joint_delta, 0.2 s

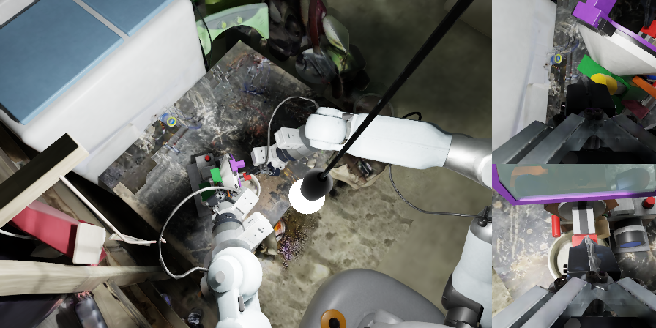R joints 89 55 -135 85 111 -22 -36, 625 -218 215, 45 45 -77, 71 -71 0, 0. L joints 107 75 -90 -76 -69 20 30, 654 -127 330, 54 -54 -64, -75 4 -66, 0. Camera 483 17 1099, 17 -28 -94, -85 -53 0

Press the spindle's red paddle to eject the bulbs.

R494504496498502503501500
